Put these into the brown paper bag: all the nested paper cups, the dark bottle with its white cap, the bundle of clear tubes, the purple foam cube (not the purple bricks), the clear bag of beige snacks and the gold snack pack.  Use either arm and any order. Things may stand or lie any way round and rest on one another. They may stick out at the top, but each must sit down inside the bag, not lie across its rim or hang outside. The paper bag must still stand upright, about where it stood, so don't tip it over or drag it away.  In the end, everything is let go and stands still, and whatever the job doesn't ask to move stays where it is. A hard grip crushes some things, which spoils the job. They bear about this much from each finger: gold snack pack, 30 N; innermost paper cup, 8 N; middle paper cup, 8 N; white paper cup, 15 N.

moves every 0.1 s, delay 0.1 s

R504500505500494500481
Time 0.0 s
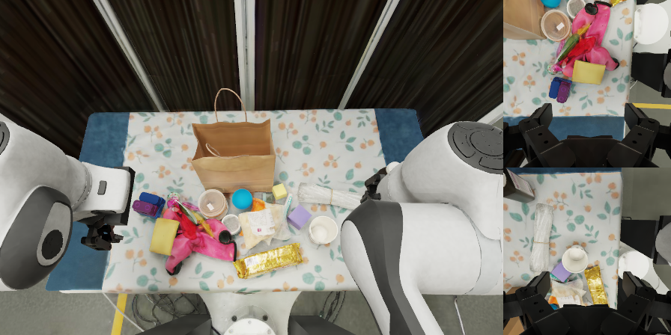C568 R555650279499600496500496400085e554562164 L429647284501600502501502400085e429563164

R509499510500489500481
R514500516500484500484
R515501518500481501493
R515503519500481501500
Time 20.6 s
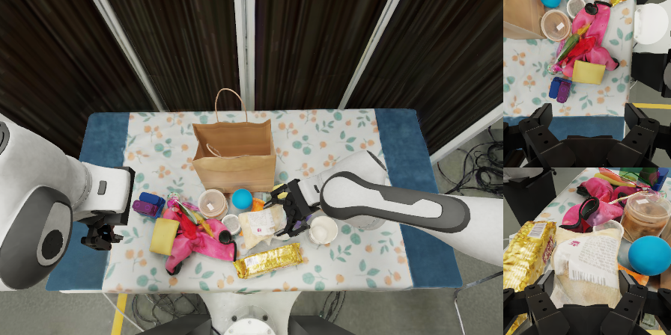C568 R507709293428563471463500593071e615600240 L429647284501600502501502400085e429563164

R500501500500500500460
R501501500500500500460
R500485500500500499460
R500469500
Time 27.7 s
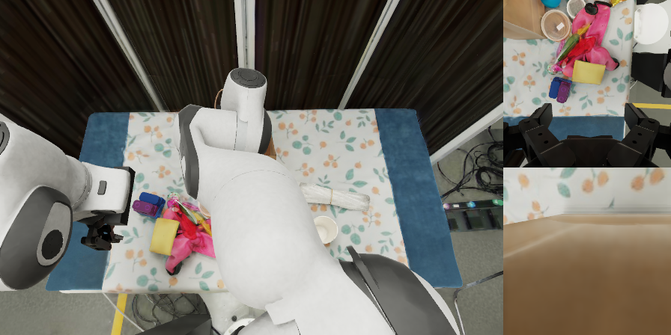C568 R476692331478597487598522501068e514575236 L429647284501600502501502400085e429563164

R497504501501500500511
R499500501500500501511
R499500500500500501505
R502481500
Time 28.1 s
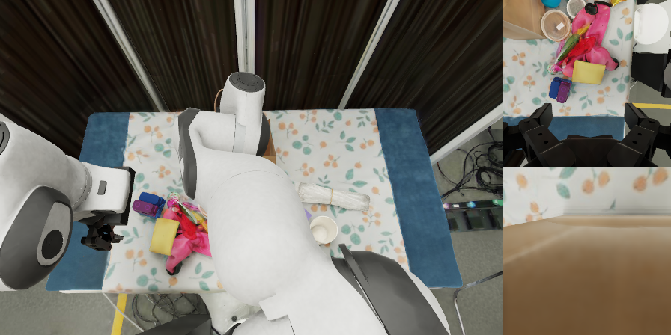C568 R476694331478597488597522502079e513575236 L429647284501600502501502400085e429563164

R504463500
R507444499
R508442498
R508444498e527482488
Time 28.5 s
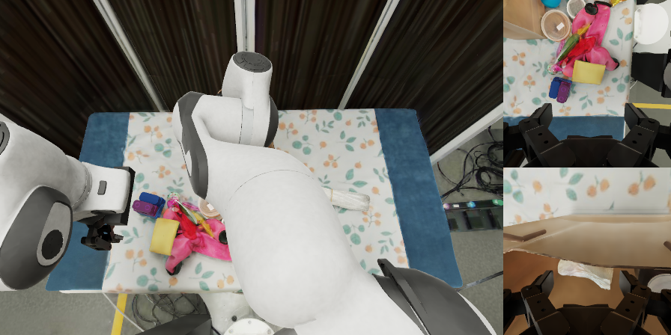C568 R478678331477597488597524502078e520569232 L429647284501600502501502400085e429563164

R507445498e527484490
R508449499
R507455500
R502478500
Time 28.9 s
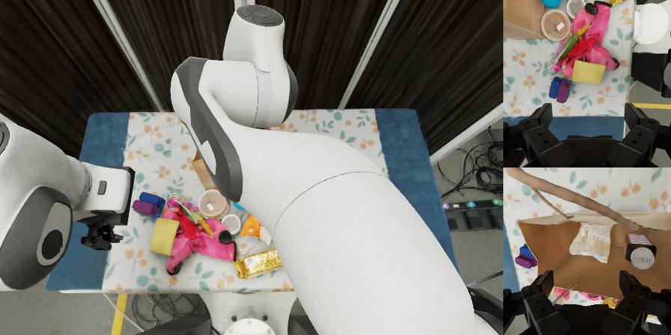C568 R481655331477597488597523502078e530563228 L429647284501600502501502400085e429563164

R500495499
R500505499
R499502501
hold
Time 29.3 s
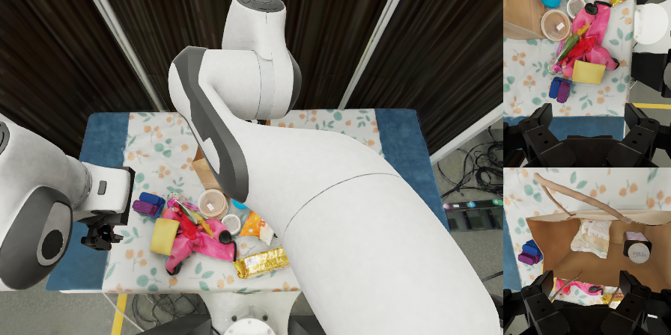C568 R481652331478597488597523502078e531562227 L429647284501600502501502400085e429563164

hold
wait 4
R512499491500500499507
R524497482501499498507
R521497483501499499506
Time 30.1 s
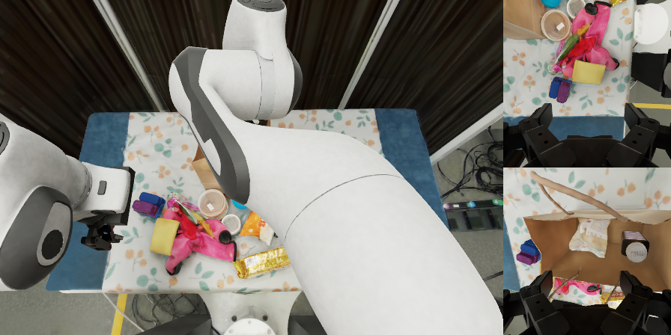C568 R484651329479597487598521502082e532562226 L429647284501600502501502400085e429563164

R519499484502499499500
R522504484502498497500
R528503477502498497500
R519499485
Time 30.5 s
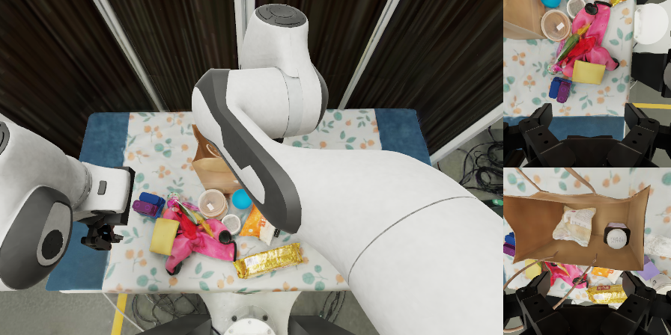C568 R494651322482598489598518505085e543558220 L429647284501600502501502400085e429563164

R518502487502499499500
R520508485502498497500
R528509477502498498500
R519502485
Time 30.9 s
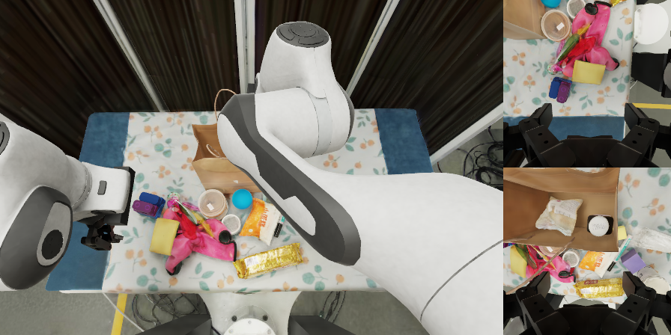C568 R503653316485598490598516507085e553556215 L429647284501600502501502400085e429563164

R518505487502499499500
R519511485502498497500
R526514478502498497500
R518506487
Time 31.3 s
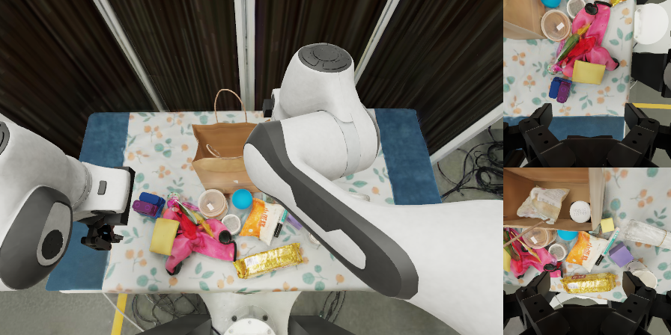C568 R512656309487599491599513509085e563556210 L429647284501600502501502400085e429563164

R516507489502499499500
R518513486502499498500
R526518479503498497500
R517509487503499499500
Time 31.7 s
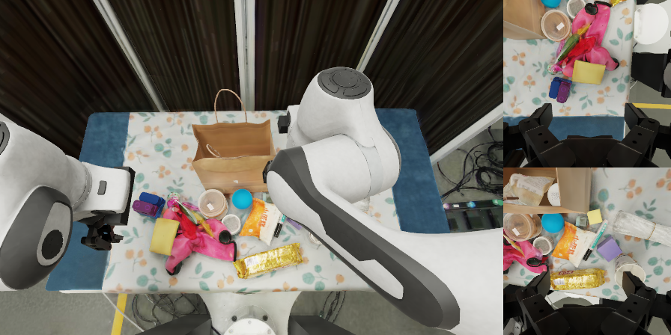C568 R520661303490599492599511511085e570556205 L429647284501600502501502400085e429563164

R514509489502499499500
R517515487502498498500
R525522481502498497500
R515512488e506502486
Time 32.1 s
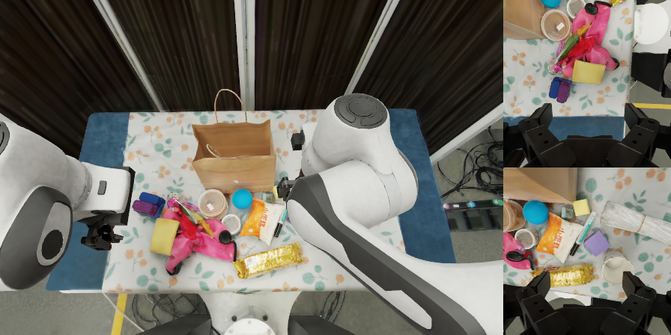C568 R528667298493600494599508513085e576557200 L429647284501600502501502400085e429563164

R512512491502498499500
R514518490502498498500
R522528484503498498500
R513516490503499499500
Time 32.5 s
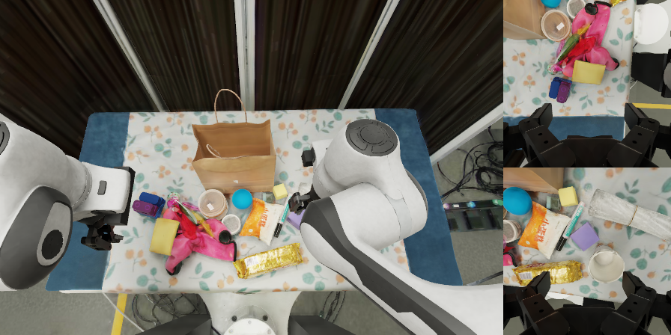C568 R535674293495600495599506515085e577558197 L429647284501600502501502400085e429563164

R510515492502499499500
R511519493502498498500
R514526490502498498500
R510520492
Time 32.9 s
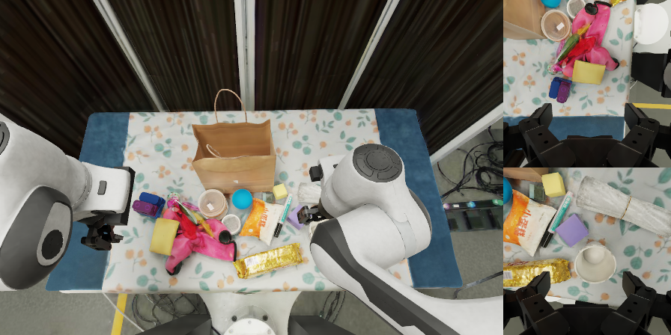C568 R540682288497600497599503517085e578558195 L429647284501600502501502400085e429563164

R506514497502499499500
R503513500502498498500
R502513499
R501510499
